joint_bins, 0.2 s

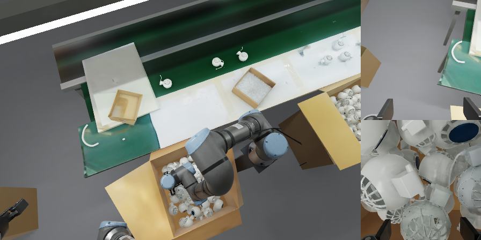R joints -4 -143 -114 -13 90 -170, 164 44 -109, 0 0 -100, -97 24 0, 88. L joints -44 -53 -110 -86 70 41, 372 537 544, 49 0 -87, 2 -100 1, 87. Camera 81 22 1379, 26 -18 -95, -57 -82 0

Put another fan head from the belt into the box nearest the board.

125 147 123 114 128 125 255 128 128 128 128 128 128 254
